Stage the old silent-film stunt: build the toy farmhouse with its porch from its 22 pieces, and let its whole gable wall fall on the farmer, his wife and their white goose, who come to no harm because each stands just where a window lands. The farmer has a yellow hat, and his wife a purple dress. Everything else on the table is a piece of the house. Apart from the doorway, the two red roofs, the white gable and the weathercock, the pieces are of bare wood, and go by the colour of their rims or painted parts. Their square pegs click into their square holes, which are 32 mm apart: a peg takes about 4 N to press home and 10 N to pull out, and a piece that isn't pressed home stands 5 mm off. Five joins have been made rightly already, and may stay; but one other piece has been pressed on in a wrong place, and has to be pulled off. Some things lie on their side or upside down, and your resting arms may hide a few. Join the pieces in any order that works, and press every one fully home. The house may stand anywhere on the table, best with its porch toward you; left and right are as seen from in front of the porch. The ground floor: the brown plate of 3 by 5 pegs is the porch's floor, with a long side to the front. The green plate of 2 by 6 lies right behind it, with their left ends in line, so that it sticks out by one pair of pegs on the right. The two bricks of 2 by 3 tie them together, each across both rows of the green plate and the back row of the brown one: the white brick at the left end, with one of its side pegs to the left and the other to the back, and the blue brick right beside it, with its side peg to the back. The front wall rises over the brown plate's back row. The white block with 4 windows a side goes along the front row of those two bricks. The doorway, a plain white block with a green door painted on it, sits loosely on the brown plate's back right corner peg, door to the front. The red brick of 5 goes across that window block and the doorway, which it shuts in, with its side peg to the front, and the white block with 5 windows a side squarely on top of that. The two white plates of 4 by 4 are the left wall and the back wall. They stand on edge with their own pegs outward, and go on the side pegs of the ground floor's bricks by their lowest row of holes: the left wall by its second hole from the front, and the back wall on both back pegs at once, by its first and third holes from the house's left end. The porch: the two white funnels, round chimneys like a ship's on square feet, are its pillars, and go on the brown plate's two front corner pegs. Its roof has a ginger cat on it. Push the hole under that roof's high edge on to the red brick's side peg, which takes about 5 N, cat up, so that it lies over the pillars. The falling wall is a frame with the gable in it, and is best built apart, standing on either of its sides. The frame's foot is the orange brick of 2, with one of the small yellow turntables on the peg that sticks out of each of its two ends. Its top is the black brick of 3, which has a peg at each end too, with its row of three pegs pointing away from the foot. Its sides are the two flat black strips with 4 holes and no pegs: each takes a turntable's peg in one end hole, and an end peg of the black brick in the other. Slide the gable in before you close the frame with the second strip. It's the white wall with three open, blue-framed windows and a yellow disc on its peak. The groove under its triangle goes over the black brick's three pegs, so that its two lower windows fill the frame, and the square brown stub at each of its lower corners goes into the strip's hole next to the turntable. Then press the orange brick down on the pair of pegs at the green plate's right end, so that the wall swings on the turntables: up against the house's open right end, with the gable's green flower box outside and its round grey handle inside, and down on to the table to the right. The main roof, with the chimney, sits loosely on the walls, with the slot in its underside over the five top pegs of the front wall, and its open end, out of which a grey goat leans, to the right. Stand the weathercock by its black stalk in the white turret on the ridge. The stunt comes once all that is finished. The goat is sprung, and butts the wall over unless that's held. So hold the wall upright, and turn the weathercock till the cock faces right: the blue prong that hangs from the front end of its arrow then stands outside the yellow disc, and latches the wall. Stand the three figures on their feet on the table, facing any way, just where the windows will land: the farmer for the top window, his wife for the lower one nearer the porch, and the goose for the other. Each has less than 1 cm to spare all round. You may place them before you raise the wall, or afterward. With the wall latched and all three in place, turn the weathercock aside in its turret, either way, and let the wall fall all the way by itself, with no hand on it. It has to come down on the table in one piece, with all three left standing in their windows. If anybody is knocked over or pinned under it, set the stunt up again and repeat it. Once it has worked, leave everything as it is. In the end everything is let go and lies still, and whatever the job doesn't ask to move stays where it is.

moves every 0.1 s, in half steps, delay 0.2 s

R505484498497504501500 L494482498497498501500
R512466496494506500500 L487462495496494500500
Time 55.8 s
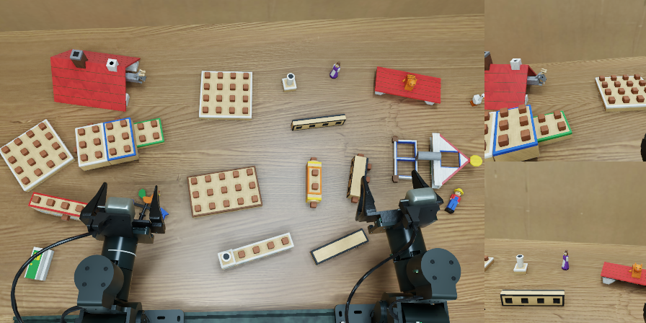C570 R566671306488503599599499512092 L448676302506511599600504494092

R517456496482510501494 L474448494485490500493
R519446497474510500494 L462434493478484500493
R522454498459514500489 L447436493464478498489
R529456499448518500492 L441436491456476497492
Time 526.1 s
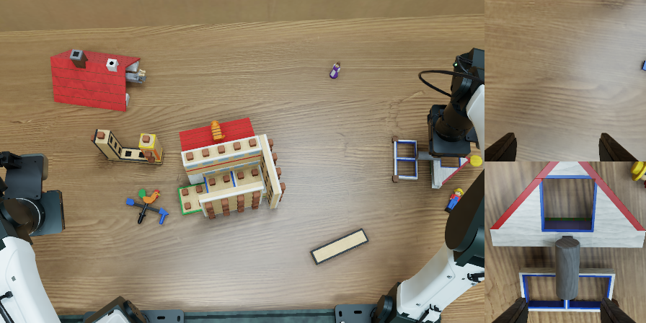C570 R603698329516599500489501401043 L411674289482592534597511519046

R508504497 L498516473520450489500
R508504497 L500512480515462491500
R508504497 L497514492505478493500
R508504497 L497520497498490495500
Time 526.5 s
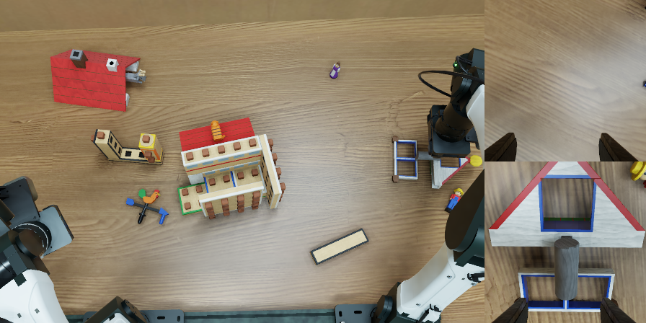C570 R603698329516599499489501401043 L411678283478590537588502548046

R508504497 L496514498497494497500
R508504497 L496512498
R508504497 L497504497
R508504497 L497502497
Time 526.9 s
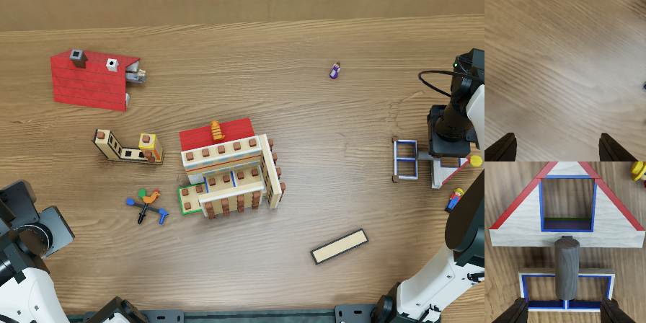C570 R603698329516599499489501401043 L411680282479591536585499552046

R506504496 L497502497
R506504496 L499502497
R503504497
R503504499 L499502497
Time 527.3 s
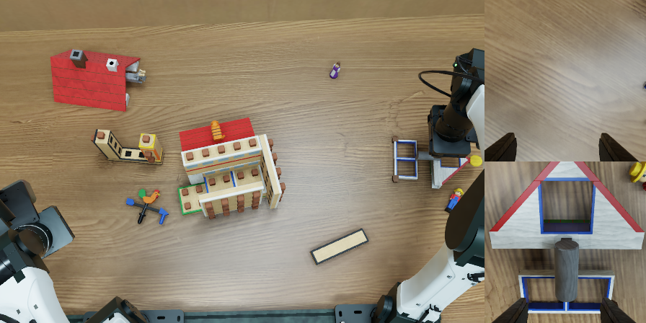C570 R604698329517599499488501401043 L411681282479591535585499552046

R501504498 L499502497
R501504498 L499502497
R501504498
R503504499
R503504499
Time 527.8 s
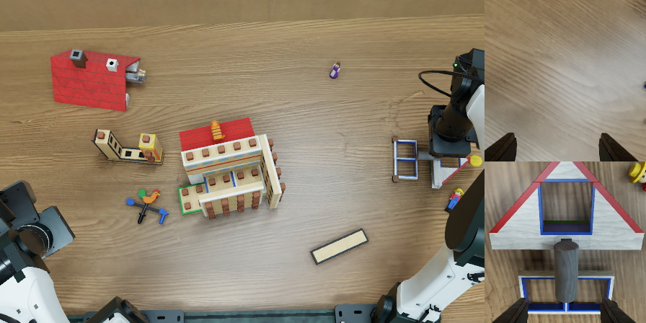C570 R604698329517599499488501401043 L411681282479591535585499553046

hold
hold
hold
hold
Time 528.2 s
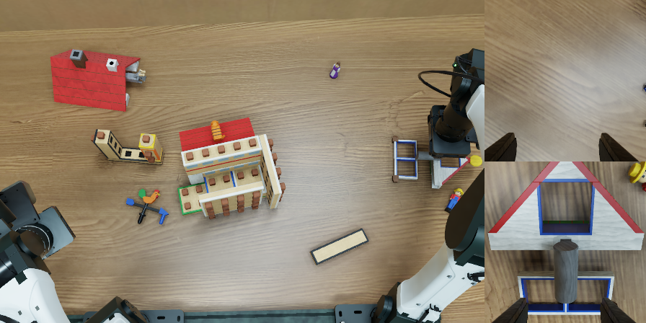C570 R604699329517599499488501401043 L411681282479591536584498554046

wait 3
R508504497
R515510495498498499500
R516526494
R515540491
R509534489
R508530490
